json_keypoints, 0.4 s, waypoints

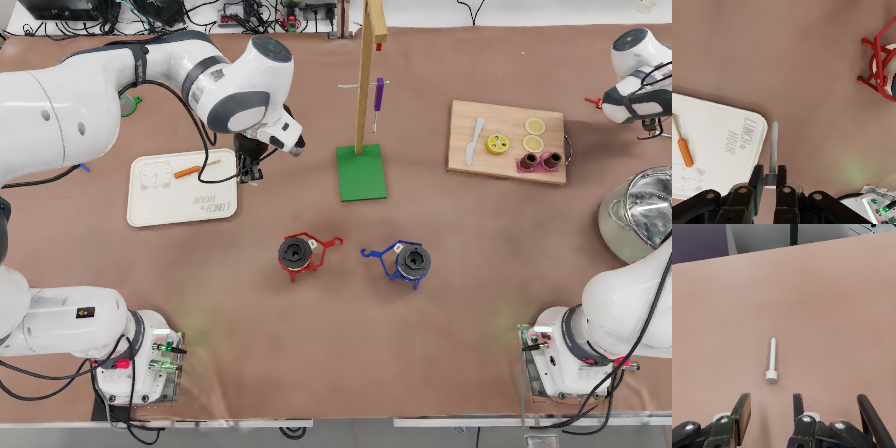R 591 -880 59, -14 -65 -75, -98 21 0, 36. L 340 246 224, -15 32 -93, -93 -38 2, 12. Camera -92 24 1045, 36 1 -93, 0 -100 -1
{"right": {"points": [607.0, -802.9, 148.9, 618.0, -886.3, 58.8, 563.3, -874.5, 58.6]}, "left": {"points": [358.9, 207.2, 336.3, 325.8, 239.9, 224.6, 355.2, 251.9, 223.9]}}

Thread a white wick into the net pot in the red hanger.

{"right": {"points": [614.7, -804.5, 145.2, 623.7, -892.5, 59.4, 569.2, -880.0, 59.2]}, "left": {"points": [326.1, 148.0, 333.0, 299.1, 204.1, 230.0, 318.5, 209.9, 230.0]}}
